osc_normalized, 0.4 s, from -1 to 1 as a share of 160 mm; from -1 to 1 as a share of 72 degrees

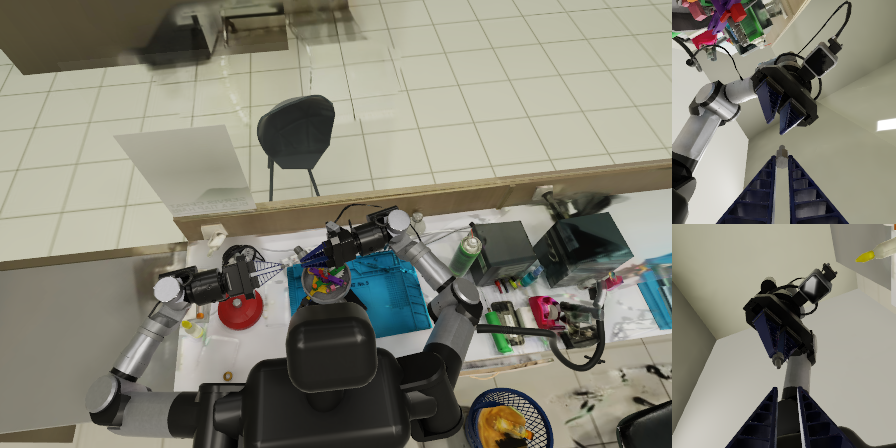R 368 29 361, -20 98 0, -33 -6 -94, 18. L 357 98 370, 21 -98 -7, 89 16 44, 12. Camera -83 -35 1323, 50 -3 -86, -11 -99 -2

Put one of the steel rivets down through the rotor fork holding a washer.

[-0.128, -0.203, -0.254, -0.300, -0.013, 0.013, 0.64, 0.000, 0.000, 0.000, 0.000, 0.000, 0.000, 1.00]
